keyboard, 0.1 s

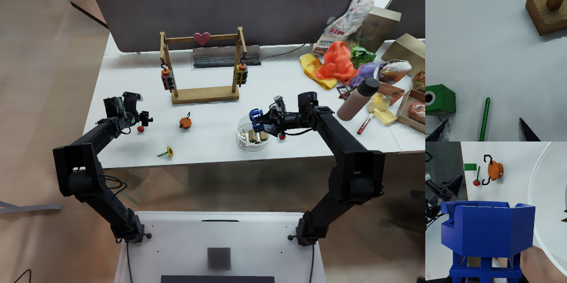R 161 696 457, -89 42 18, 41 91 -12, 38. L -320 775 561, 13 70 70, 98 -1 -18, 51. Camera 865, -1 87 48, 100 1 0

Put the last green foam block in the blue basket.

R> i2 q1 x38 L> a9 w3 k1 q1 x1
